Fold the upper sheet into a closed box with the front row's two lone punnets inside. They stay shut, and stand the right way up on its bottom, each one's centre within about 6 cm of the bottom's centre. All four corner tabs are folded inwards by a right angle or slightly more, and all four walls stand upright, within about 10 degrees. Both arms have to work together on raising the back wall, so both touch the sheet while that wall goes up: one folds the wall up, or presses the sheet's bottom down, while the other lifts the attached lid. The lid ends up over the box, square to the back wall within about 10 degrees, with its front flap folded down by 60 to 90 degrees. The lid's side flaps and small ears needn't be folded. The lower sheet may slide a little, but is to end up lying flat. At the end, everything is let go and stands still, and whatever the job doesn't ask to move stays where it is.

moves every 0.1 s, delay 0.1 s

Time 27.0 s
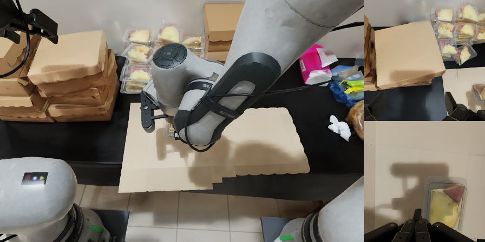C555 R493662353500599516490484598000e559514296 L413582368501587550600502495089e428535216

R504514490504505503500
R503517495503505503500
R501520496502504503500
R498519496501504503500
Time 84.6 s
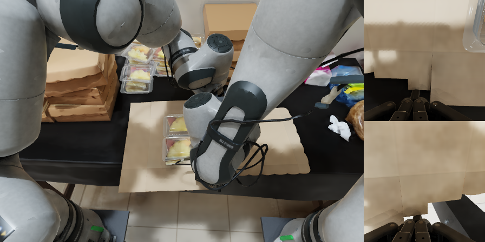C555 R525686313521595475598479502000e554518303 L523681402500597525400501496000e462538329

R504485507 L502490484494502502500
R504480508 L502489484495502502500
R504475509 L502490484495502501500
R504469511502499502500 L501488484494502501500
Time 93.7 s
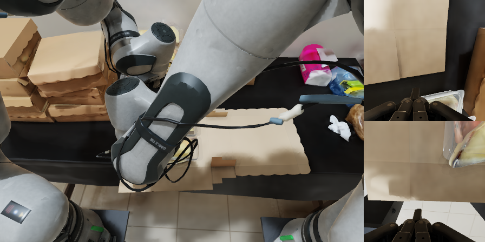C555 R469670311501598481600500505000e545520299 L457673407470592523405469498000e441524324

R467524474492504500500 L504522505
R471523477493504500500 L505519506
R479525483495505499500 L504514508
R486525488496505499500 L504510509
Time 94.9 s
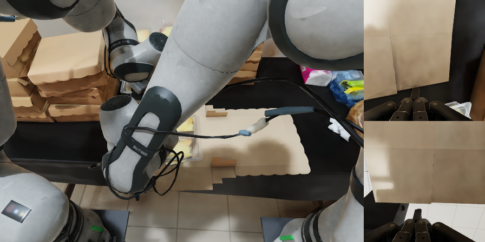C555 R461681305499597474600502503000e537529308 L457679406470593523405470498000e442527328

R497515498500502498500 L504506507
R497512497500502497500 L504506507
R497510497500502497500 L505505507
R498510496500502497500 L505505507
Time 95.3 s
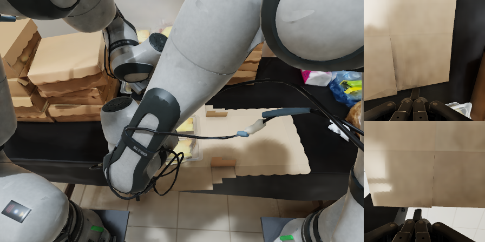C555 R460683306499597474600502503000e536530308 L457680406470593523405470498000e442528328

R499508496 L504504507
R500506497 L503503505
R500503499 L501501504
hold
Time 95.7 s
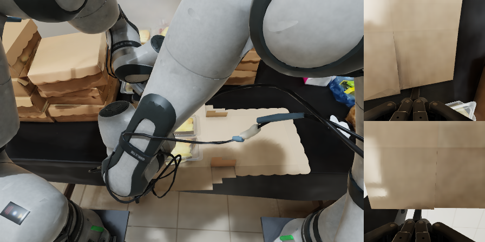C555 R460685305500597474600500502000e534532308 L458681408471592525405470498000e444529329

hold
R502498500
R502498500
R502498500
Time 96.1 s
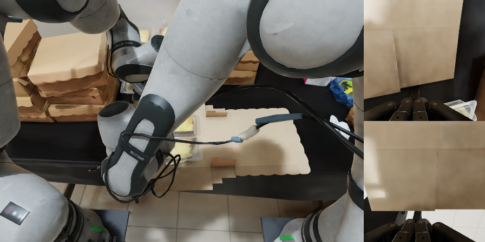C555 R460686305500597474600500501000e534532309 L458681408471592525405470498000e444529329

R501498500
R501498500
R501498500
R501498500
R501498500
R502499502501499501500 L500499497
R503499504 L500500496
R503501506 L500500494
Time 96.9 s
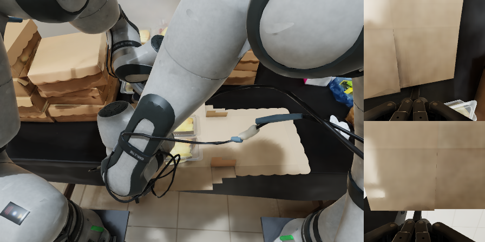C555 R460686305501597474600500501000e534532309 L458681408471592525405470498000e444529329

R503503508 L500500492
R503503509 L500500489
R502502509 L500499487
R501502508 L500498486
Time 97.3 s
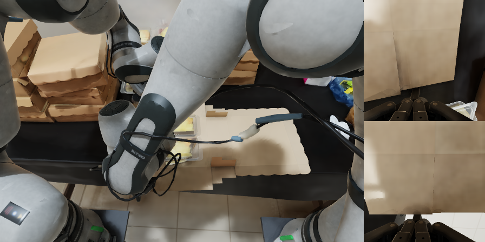C555 R460686306501597475600499501000e534532309 L458682408471592526405470499000e444529329

R500502508 L500498485
R500502509 L499498486
R500501509 L499498486
R500500508 L499498486
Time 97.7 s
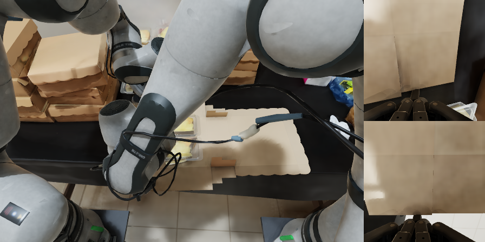C555 R460686307501597475600499501000e534532309 L458681407471592526405470498000e444529329

R500499508 L499497485
R500497508 L499495485
R500495508 L499494484
R500491507 L499492484
R500487507 L499491483
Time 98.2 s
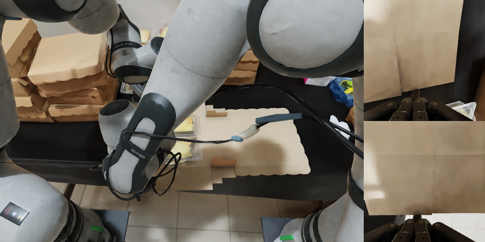C555 R460686307501597475600499501000e534532309 L458681407471592526405470498000e444528328

R500480509 L499490483
R500473510 L499489483
R500465512 L499485482
R500460514 L499481480
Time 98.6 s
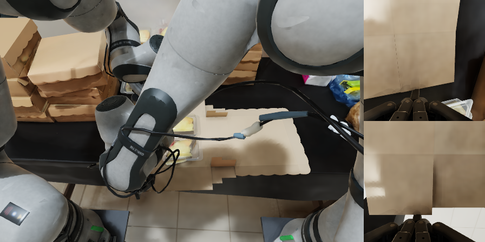C555 R460681307502597475600498502000e536530307 L458678406471592527404471498000e443527327

R500461517 L499478477497499501500
R501465519 L499475474496499502500
R501471519501499502500 L498474471493499502500
R501476518503499502500 L498474468490499502500
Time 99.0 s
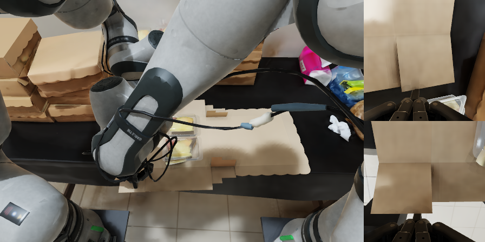C555 R460671313502597477600498501000e541524304 L459673405471592527404471497000e441523323

R500482518506499502500 L497477466488498501500
R500485519508498502500 L496480465487498501500
R502489509507498501500 L495485476489499501500
R502492497506499500500 L495488488492500501500
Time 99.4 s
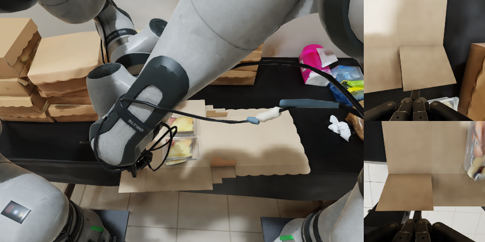C555 R460664319500599483600500502000e544521301 L459666398470594518404471496000e439519317

R503496485503500500500 L495492501495501501500
R504499478500500500500 L496494510497501501500
R504503477 L497499514
R503506477 L498504517497501501500
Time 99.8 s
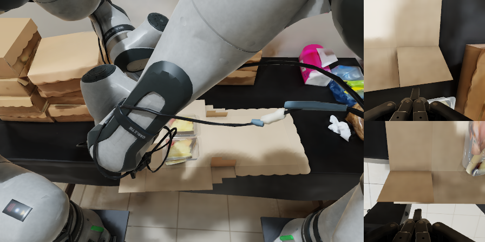C555 R460664315502599485600498503000e544520298 L458664400471594517404471496000e438519317

R502515479501501502500 L499515516496501501500
R500523481502501502500 L499524515494500501500
R500526487502501503500 L500528510494500501500
R499528493 L501529506495501501500
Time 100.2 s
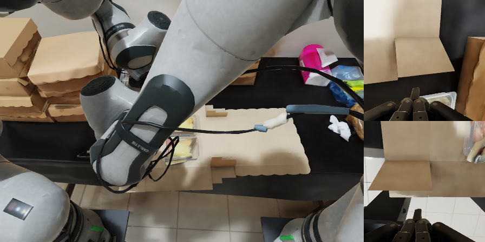C555 R461666310502599485600498503000e543520297 L458667404470594517405470496000e439521320

R498523501 L502522500496501500500
R497518506 L502515496497501500500
R496508511504501502500 L502503491495500500500
R495499515507500502500 L502494487492499499500
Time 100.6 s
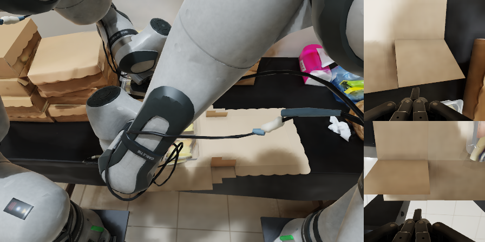C555 R462671311502599486600498502000e541522299 L457673404469594514405470497000e440524324

R493492517509500502500 L502487480490498499500
R493486519509500502500 L501481475489498500500
R494484521509500503500 L499478472489498500500
R496484523509500502500 L499478469489499500500
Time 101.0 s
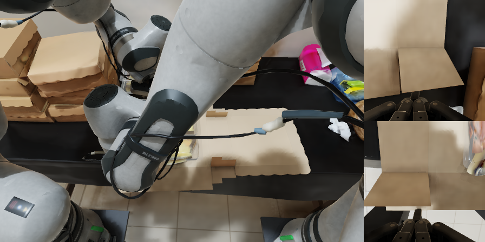C555 R461670316502600494600498502000e541521297 L458671400470595507405470496000e439523323

R498489516507500502500 L498483474491500500500
R498492514506500502500 L498487473491500500500
R498495512506500501500 L498489472491499499500
R498496512506500501500 L498491472491499499500
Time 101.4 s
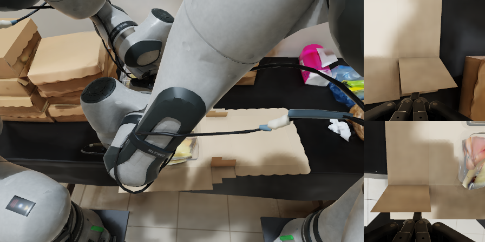C555 R461666322501600501600499502000e542520295 L459668395469595501405469497000e438521320

R497497511505500502500 L498491474492499499500
R496497509504500502500 L498492476492500499500
R496498509504500502500 L499492478493500499500
R496498507503500502500 L499492479493500499500
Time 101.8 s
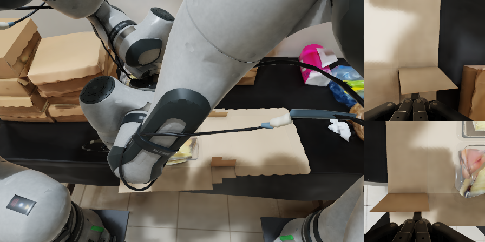C555 R461665326502600506600498501000e543519294 L458667391469595496405469496000e438520319

R496499506503500502500 L499492480493500499500
R495499506503499502500 L499492479493500499500
R495500504503499502500 L499493482494500499500
R495500502 L499493485495501499500
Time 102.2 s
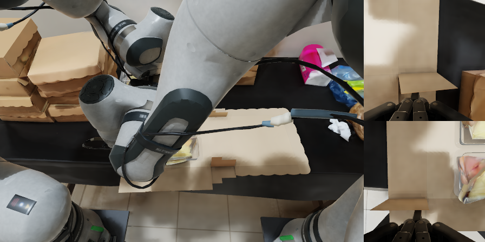C555 R461664329502600509600498501000e543519294 L458666388469595492405469496000e438519318

R495500500 L500494487496501499500
R495501499 L500494488496501499500
R495501499 L500494488496501499500
R495501498 L499494488496501499500
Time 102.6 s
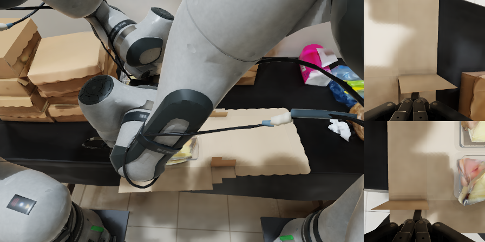C555 R461664329502599511600498501000e542519294 L458666387469595492405469497000e438519318

R497501498 L499494491497501499500
R498502498 L499495494
R500502499 L500497497
R501502499
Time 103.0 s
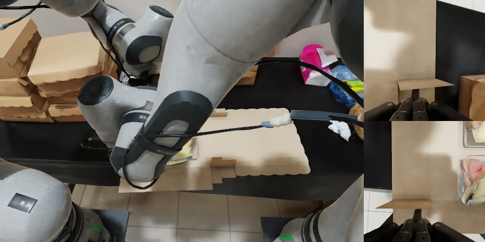C555 R460664329500599511600500502000e542519294 L458665385470595489405470498000e437518316

R502502499
R502502499 L500502501
L500502501
L500502501
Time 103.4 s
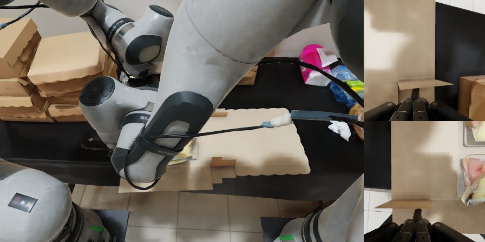C555 R460664329500599511600500502000e542519294 L458664384470595489405470499000e437518316

L500502501
L500502501
L500502501
L500502501
L501502501
R499500505 L501502498
R499500510 L501502495
R499500510 L501502495
R498500508 L501501497
R497500505 L502499507505500499500
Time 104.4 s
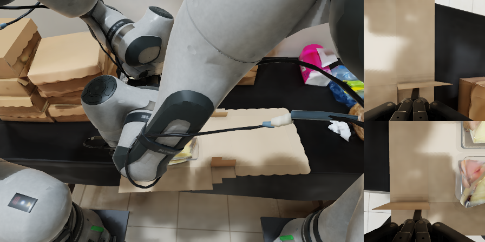C555 R461664330500599511600500501000e542519294 L458665383470595488405469499000e437518316

R497500504 L502497516509500499500
R497499495496499500500 L499482516509499500500
R498499485492499500500 L494468511507499501500
R499499481491499500500 L493464507506499501500
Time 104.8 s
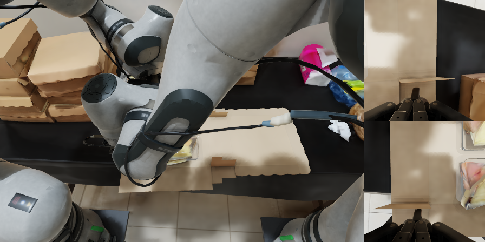C555 R460664330500599510600500501000e543519294 L459664386471595492404471498000e436517315

R515496484493495498500 L491468501505495501500
R532493488495491497500 L490476494505492501500
R546489490497488496500 L490483490505488501500
R542488491498491496500 L492489490504490501500
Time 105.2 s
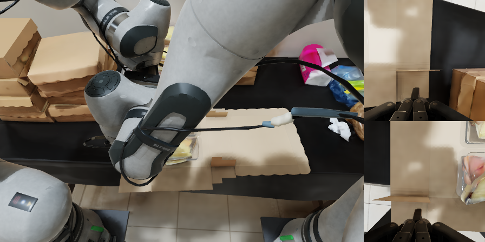C555 R462664328499600505600500507000e544519295 L457656387471596495405471494000e435515310

R545485496499490497500 L493492490504489501500
R547485499498489497500 L492493489505487501500
R553485503498487496500 L492493488505485501500
R544487502499491497500 L493493490505488501500
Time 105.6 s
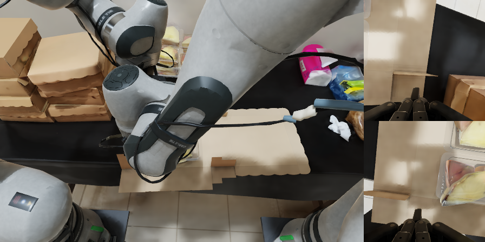C555 R473662329501600504598498517000e550515292 L455655385471596495406470484000e434513307

R545487502499490497500 L493493491505488500500
R546487502498489496500 L493494490506487500500
R551487505498487496500 L492494489506486500500
R542488503498490497500 L494495492506489500500
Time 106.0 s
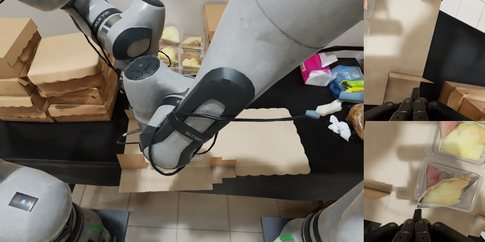C555 R484660333504600504596496528000e555513288 L453654382470595494409470473000e433512304

R544489504499490497500 L494495492506489500500
R546490504498489497500 L494495492507488499500
R552491506498488496500 L494496491507486499500
R542492504498491497500 L495496493506489499500
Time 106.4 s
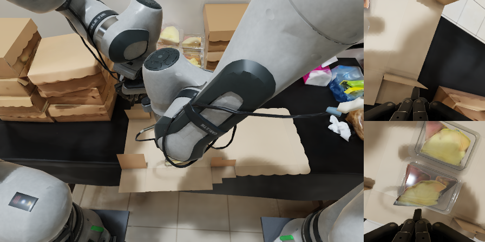C555 R497658337506600503591493541000e560510285 L451654379470595494413470461000e432511301

R543493505498490497500 L495496493507489499500
R544494505498489497500 L495496493507488499500
R550494507498488497500 L495496492507486499500
R541494504498491498500 L496495494507489499500
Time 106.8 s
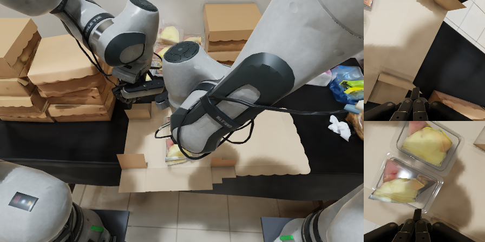C555 R506658340508600503587492549000e564509283 L450654376470595494416471453000e431511299

R542494505498490498500 L496495494507489499500
R544494506498489497500 L495495493507488499500
R549495508498487497500 L494495491507486499500
R540495505498490497500 L495496494506489499500
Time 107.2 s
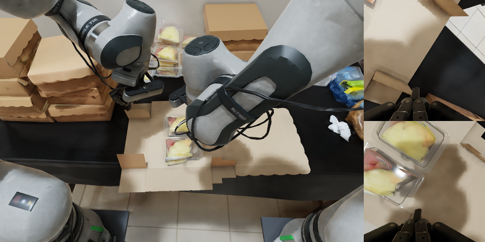C555 R517658344509600503581491558000e567509281 L448654374470595495422473444000e431510297

R541495506498489497500 L495496493507489499500
R543495507498488497500 L496497493507487499500
R549495509498487497500 L495497491508486499500
R540495505499490497500 L496497494507489499500
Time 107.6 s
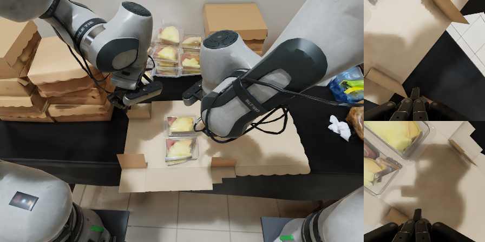C555 R528658348511599502574490567000e569508280 L446654371471595495428474435000e430509294

R541495505498489497500 L496498494507489499500
R542495506498488497500 L495499494507488499500
R548495508498487497500 L495501493507487499500
R539496505498490498500 L496500496506489499500
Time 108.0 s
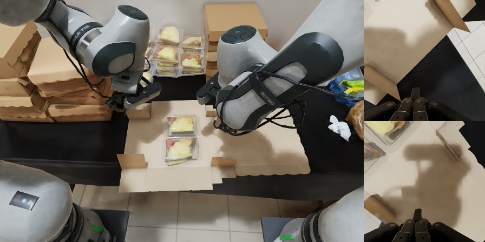C555 R541657353514599502565489576000e572508280 L445654368471596495437477426000e429509292

R539496505498490498500 L496501496507489499500
R540497506498488498500 L496502497507488499500
R546498508497486497500 L496504496508487499500
R537498505498490498500 L497502497507490499500
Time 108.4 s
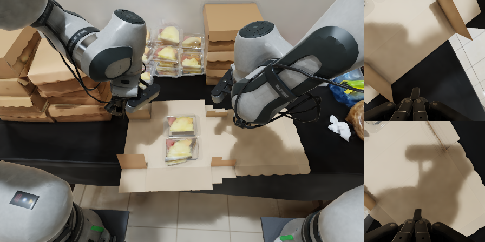C555 R551657356516599502557489581000e574508280 L444656366472596495444479420000e429509291

R537500504498490498500 L497504498507490500500
R538502505498488498500 L497504499507489500500
R543504507497487498500 L496506499508487500500
R534504505498490499500 L497505501507490500500
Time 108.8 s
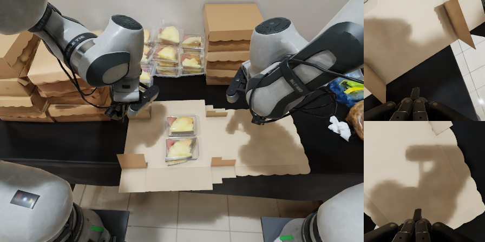C555 R563657359518598502547490587000e576508281 L443658364473596495452482414000e429509291

R534506506498490499500 L497506501507490500500
R536508508497488499500 L498508501507489500500
R541509511497486499500 L498510500507488500500
R533508510498490499500 L499509501506490500500
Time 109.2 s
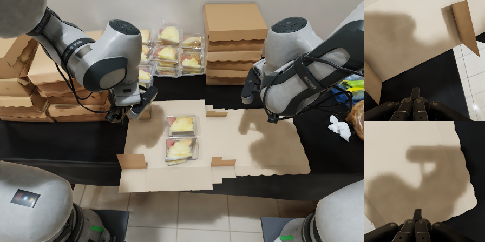C555 R576659362520598501536491593000e578508283 L442660363473596496463486408000e429509292

R534508512498490499500 L500510501506490500500
R536508513497488499500 L500511501506489500500
R541509515497487499500 L500513501506488500500
R533507512498490499500 L501511501505490500500
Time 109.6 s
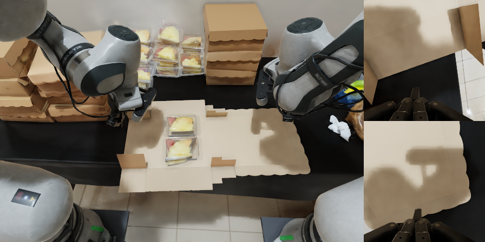C555 R585660364522598501527493596000e579509286 L441662362473596497471489405000e429509293

R533511512498490499500 L501511501505490499500
R535514512497488498500 L501512501506489499500
R540517514497486498500 L500513501506487499500
R531514512497490499500 L500511501505490500500
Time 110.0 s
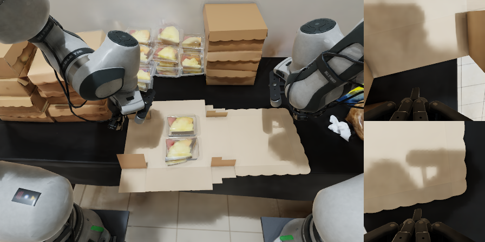C555 R596663367523597501516495599000e580510292 L440665361473596497481492402000e429509295

R526523510497490499500 L501511501505490500500
R521532508497488499500 L501512501506489499500
R520539507497487498500 L501513500506488499500
R516534506497490499500 L500511500505490499500
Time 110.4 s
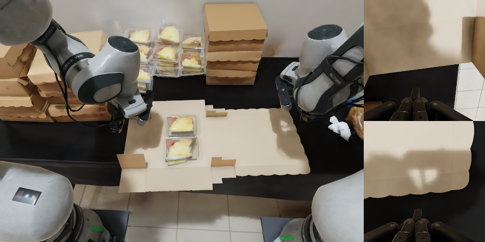C555 R604669369525597501505498600000e581513300 L440667359473596497491495401000e429510297

R510528505498494499500 L499516498504492499500
R505520506499497500500 L498520497504494499500
R502514506 L498523496504495499500
R500510505 L499523496503495499500
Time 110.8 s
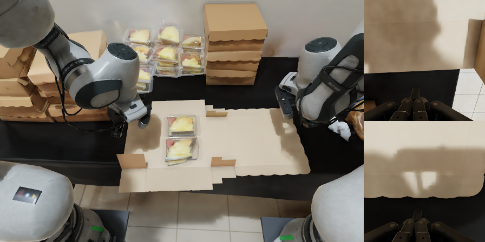C555 R607677369526597499499501600000e582517309 L439671358473596498498498400000e429511300

R500508504 L501521498502496498500
R499507503 L503518501502497498500
R499506503 L504515504502498498500
R499505503 L504513506
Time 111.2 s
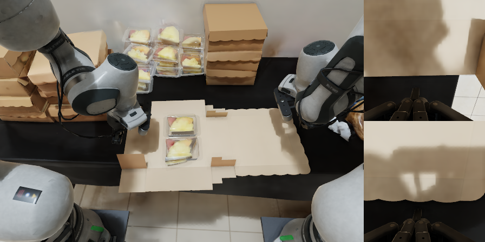C555 R607680370526597499497502600000e581519312 L438676355473596498501498400000e429512306

R498505503 L505512507
R498505503 L505511508
R498505503 L506510508
R498505503 L506509508
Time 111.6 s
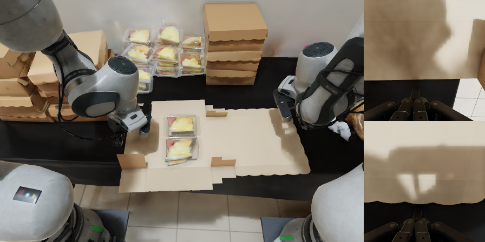C555 R607681370526597499497502600000e581520313 L438679355474596498501498400000e430514309

R498504503 L506507508
R498502503 L505505507
R498502503 L505504507
R498502503 L505503507
